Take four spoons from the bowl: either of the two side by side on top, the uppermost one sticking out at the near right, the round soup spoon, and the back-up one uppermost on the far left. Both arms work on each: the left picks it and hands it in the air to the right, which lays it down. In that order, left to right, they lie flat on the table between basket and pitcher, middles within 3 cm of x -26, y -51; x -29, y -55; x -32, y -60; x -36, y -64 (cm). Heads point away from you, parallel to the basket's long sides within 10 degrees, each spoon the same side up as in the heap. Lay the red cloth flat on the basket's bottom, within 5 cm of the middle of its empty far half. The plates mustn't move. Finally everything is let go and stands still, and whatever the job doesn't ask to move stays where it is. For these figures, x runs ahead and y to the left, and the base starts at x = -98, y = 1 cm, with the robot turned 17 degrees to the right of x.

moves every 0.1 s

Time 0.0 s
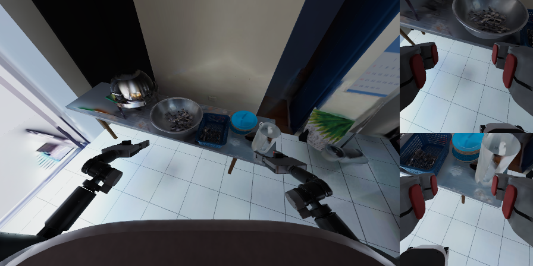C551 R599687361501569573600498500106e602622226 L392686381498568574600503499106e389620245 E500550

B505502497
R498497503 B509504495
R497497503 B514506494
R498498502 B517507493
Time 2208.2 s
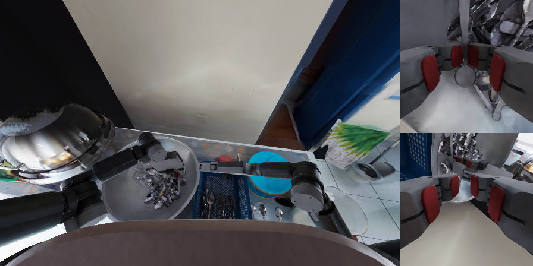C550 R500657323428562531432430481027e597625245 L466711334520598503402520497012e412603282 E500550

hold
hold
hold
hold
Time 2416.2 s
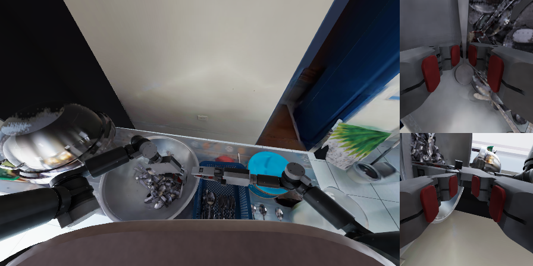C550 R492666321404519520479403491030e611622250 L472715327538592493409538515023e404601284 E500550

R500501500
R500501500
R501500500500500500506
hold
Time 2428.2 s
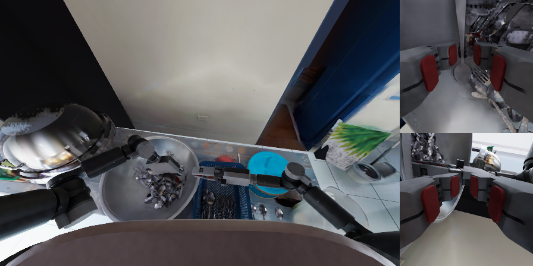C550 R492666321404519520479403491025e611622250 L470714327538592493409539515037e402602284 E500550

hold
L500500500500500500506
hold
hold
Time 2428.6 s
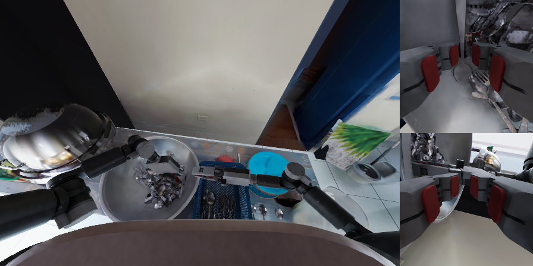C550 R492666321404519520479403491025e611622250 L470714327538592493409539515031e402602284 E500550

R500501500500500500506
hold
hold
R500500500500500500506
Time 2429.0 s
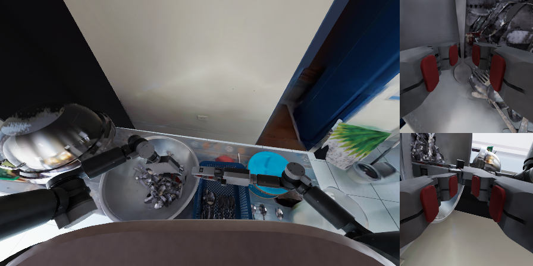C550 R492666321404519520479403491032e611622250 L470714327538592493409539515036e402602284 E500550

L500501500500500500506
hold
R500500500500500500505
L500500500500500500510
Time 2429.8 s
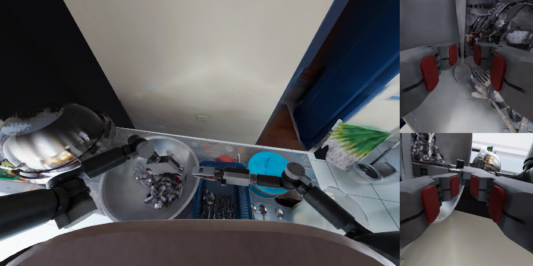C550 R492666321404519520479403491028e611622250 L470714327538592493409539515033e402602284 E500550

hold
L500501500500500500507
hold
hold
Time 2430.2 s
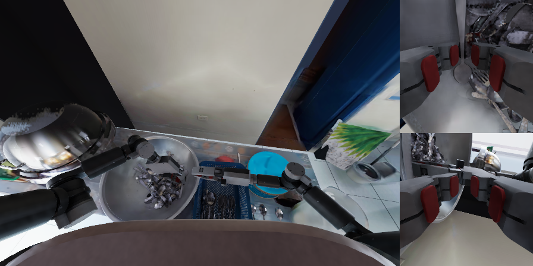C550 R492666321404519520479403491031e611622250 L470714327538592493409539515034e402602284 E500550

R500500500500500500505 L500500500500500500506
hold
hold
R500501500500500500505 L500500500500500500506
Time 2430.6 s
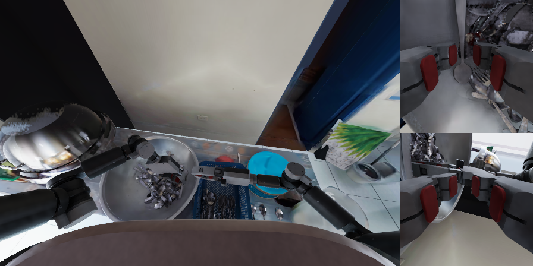C550 R492666321404519520479403491031e611622250 L470714327538592493409539515037e402602284 E500550

hold
hold
R500500500500500500506 L501500501502499501490
L502500502504499501489
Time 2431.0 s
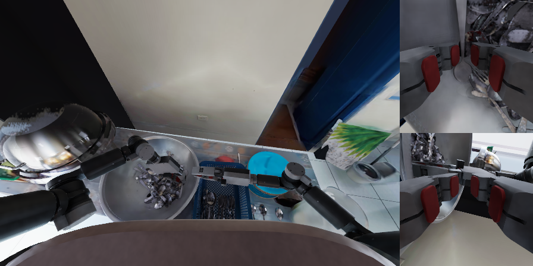C550 R492666321404519520479403491027e611622250 L470714328538593495409538515025e401603282 E500550

L502501501504499501500
R500500500500500500507 L501500502503499501500
L502500501503499501506
L502499502504498501500
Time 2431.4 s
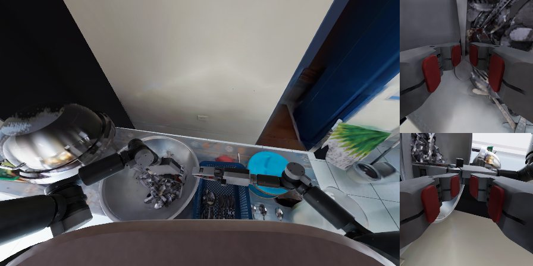C550 R492666321404519520479403491025e611622250 L471714328536593500408536516023e399606280 E500550

R500501500500500500505 L502500501504498501500
L502500501504498501500e502512486
L502499502504499501500e504513485
L504499502503498500500
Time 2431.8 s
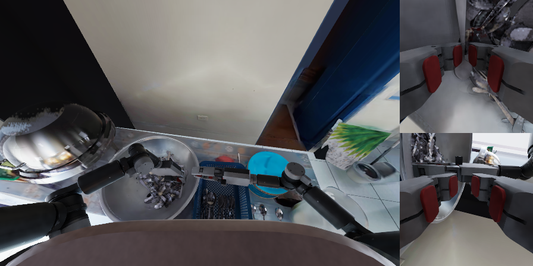C550 R492666321404519520479403491032e611622250 L471714329534594506407533516019e399611275 E500550

L503499502504498500500
L502499502504498501505
hold
L502498500e504504494
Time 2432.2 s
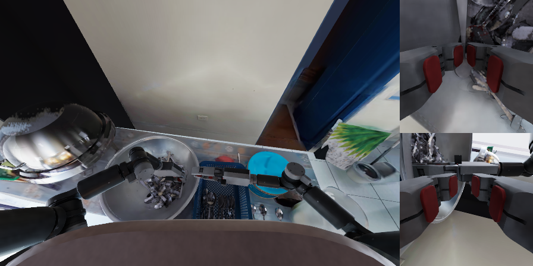C550 R492666321404519520479403491029e611622250 L471714329533594510406532516020e399613272 E500550

L502498501501500499505e503504495
L502498501
R500500500500500500505
hold
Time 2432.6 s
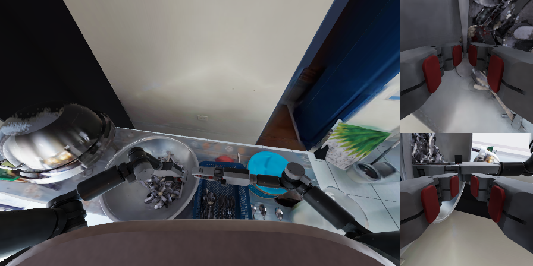C550 R492666321404519520479403491027e611622250 L472714329534593510407532516022e400614271 E500550

hold
R500500500500500500505
hold
L500500500500500500505
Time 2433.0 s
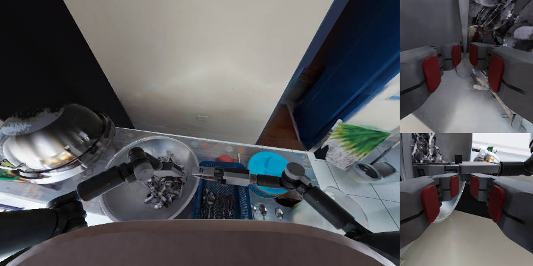C550 R492666321404519520479403491029e611622250 L472714329534593510407532516022e400614271 E500550

R500500500500500500505
hold
hold
R500500500500500500506
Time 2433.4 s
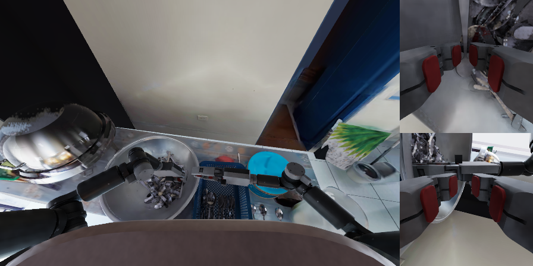C550 R492666321404519520479403491032e611622250 L472714329534593510407532516021e400614271 E500550

hold
hold
R500500500500500500505 L500501500500500500505
hold
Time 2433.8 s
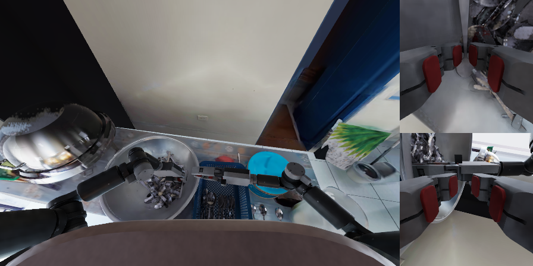C550 R492666321404519520479403491032e611622250 L472714329534593510407532516021e400614271 E500550

hold
hold
hold
hold
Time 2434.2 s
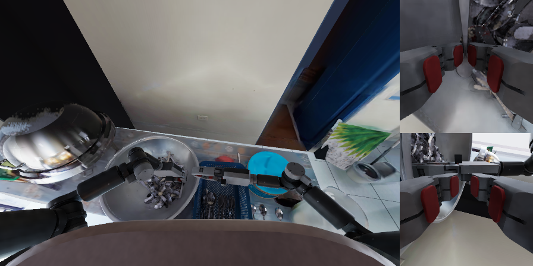C550 R492666321404519520479403491027e611622250 L472714329534593510407532516018e400614271 E500550

hold
R500501500500500500506 L500500500500500500505
hold
hold
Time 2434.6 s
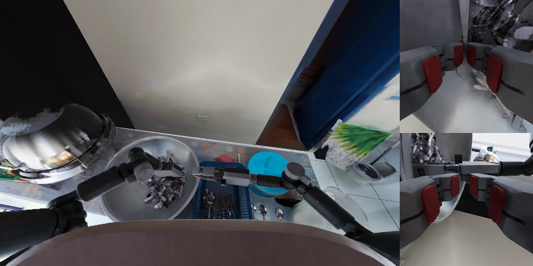C550 R492666321404519520479403491025e611622250 L472714329534593510407532516017e400614271 E500550

R500500500500500500506 L500500500500500500505
hold
hold
R500500500500500500505
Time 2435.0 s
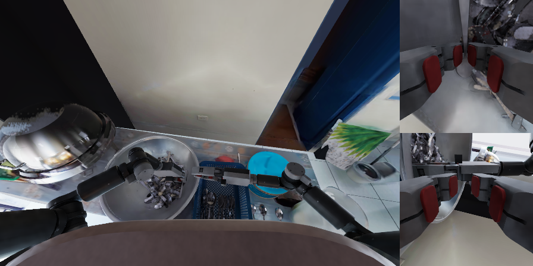C550 R492666321404519520479403491032e611622250 L472714329534593510407532516021e400614271 E500550

hold
hold
hold
R500500500500500500506 L500500500500500500505
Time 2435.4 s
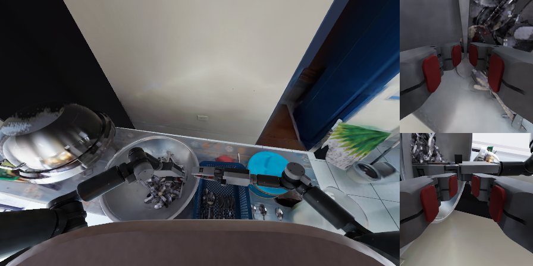C550 R492666321404519520479403491032e611622250 L472714329534593510407532516022e400614271 E500550

hold
hold
R500501500500500500506
hold
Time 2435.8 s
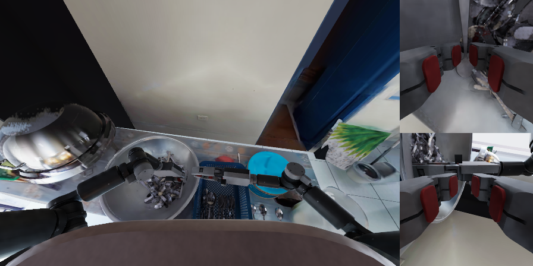C550 R492666321404519520479403491028e611622250 L472714329534593510407532516021e400614271 E500550

hold
R500500500500500500506
L500501500500500500505
hold
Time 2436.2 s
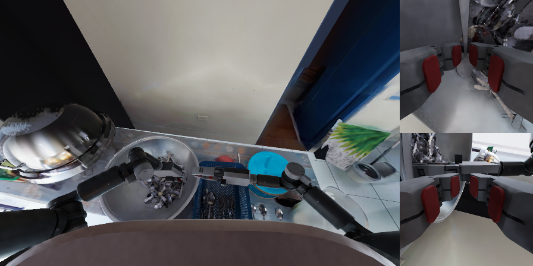C550 R492666321404519520479403491028e611622250 L472713329534593510407532516020e400614271 E500550

hold
hold
hold
hold
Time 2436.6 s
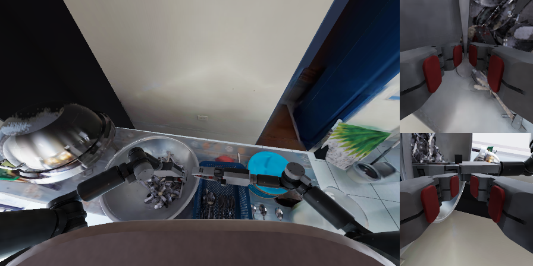C550 R492666321404519520479403491030e611622250 L472714329534593510407532516019e400614271 E500550

R500500500500500500506
L500500500500500500505
hold
hold
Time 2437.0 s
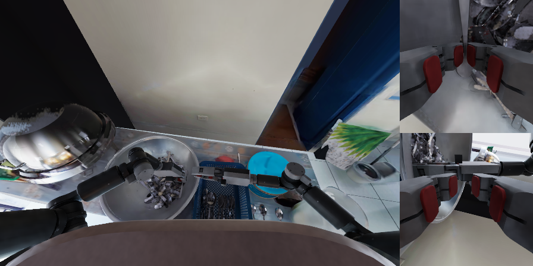C550 R492666321404519520479403491033e611622250 L472714329534593510407532516019e400614271 E500550

hold
hold
hold
R500500500500500500505
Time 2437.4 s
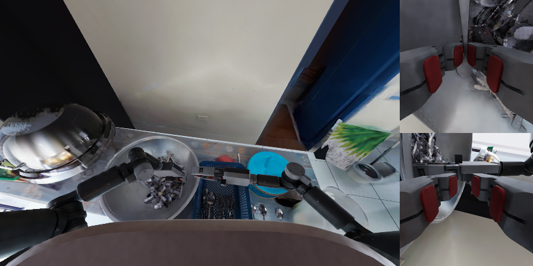C550 R492666321404519520479403491031e611622250 L472714329534593510407532516020e400614271 E500550

L500500500500500500505
hold
R500500500500500500506
hold
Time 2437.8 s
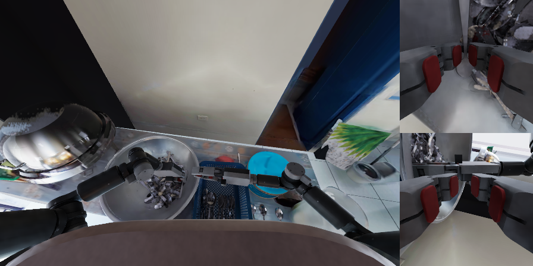C550 R492666321404519520479403491027e611622250 L472714329534593510407532516022e400614271 E500550

hold
R500501500500500500506
hold
hold
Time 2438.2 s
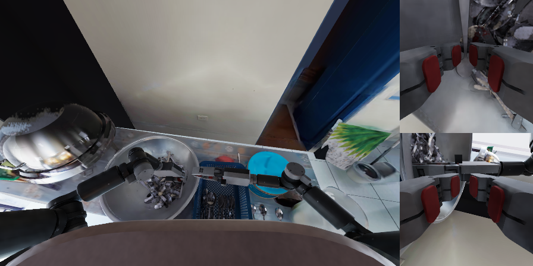C550 R492666321404519520479403491028e611622250 L472714329534593510407532516022e400614271 E500550

R501500500500500500507
hold
hold
R500500500500500500506
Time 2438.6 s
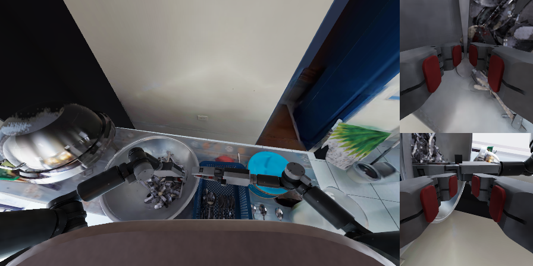C550 R492666321404519520479403491032e611622250 L472714329534593510407532516020e400614271 E500550

hold
hold
hold
hold
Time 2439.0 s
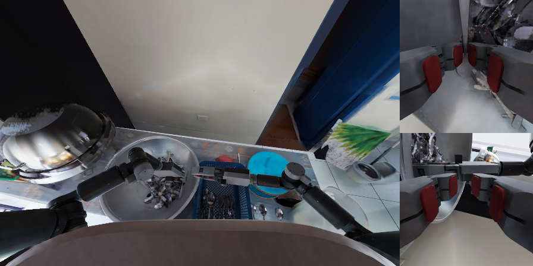C550 R492666321404519520479403491033e611622250 L472714329534593510407532516019e400614271 E500550

hold
L500500500500500500505
R500500500500500500506
hold
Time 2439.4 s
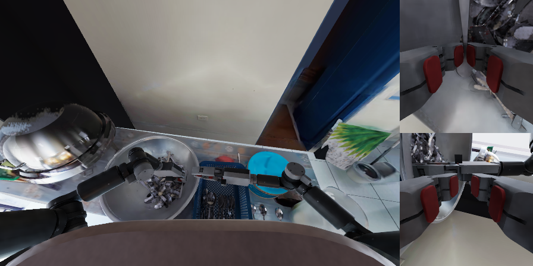C550 R492666321404519520479403491027e611622250 L472714329534593510407532516019e400614271 E500550

hold
R500501500500500500507
hold
hold
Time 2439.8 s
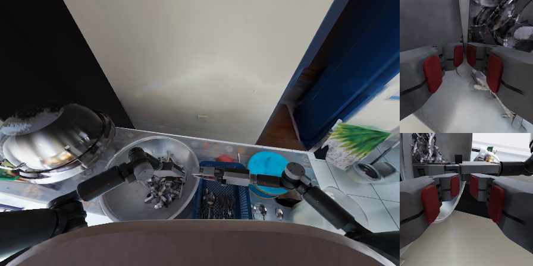C550 R492666321404519520479403491029e611622250 L472714329534593510407532516020e400614271 E500550

R500500500500500500505 L500501500500500500505
hold
hold
R500500500500500500505
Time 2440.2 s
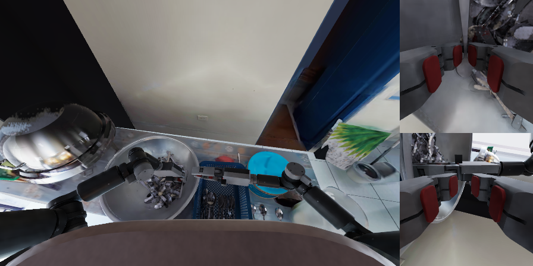C550 R492666321404519520479403491031e611622250 L472714329534593510407532516020e400614271 E500550

hold
hold
hold
L500500500500500500505
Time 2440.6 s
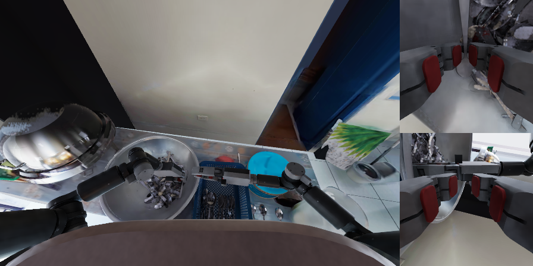C550 R492666321404519520479403491033e611622250 L472714329534593510407532516022e400614271 E500550

hold
hold
hold
hold
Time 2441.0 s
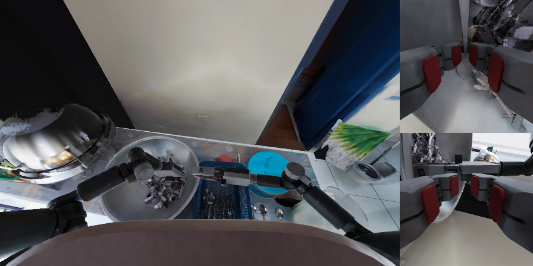C550 R492666321404519520479403491028e611622250 L472713329534593510407532516021e400614271 E500550

hold
hold
L500500500500500500505
hold
